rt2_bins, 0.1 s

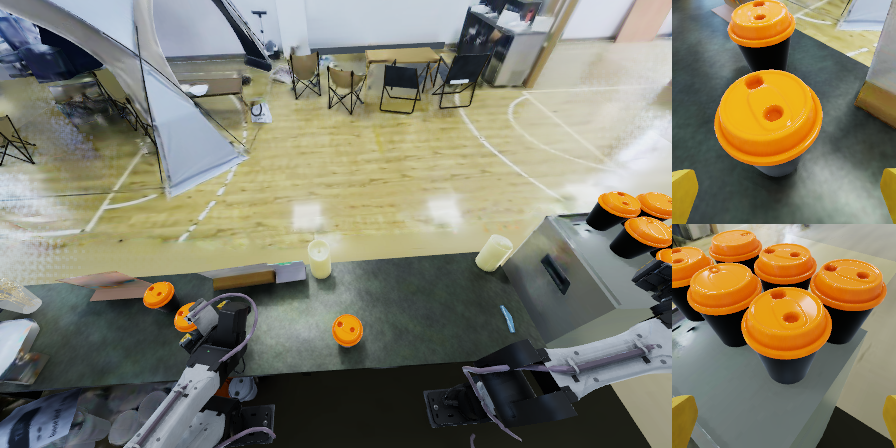R 120 -657 378, 55 -75 -36, -81 -59 -1, 94. L 236 393 112, 56 69 -45, 76 -65 -5, 94. Camera -61 28 850, 65 -3 -76, -7 -100 -2

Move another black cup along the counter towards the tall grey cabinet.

0 128 128 128 128 128 128 1 128 128 128 128 128 128 0
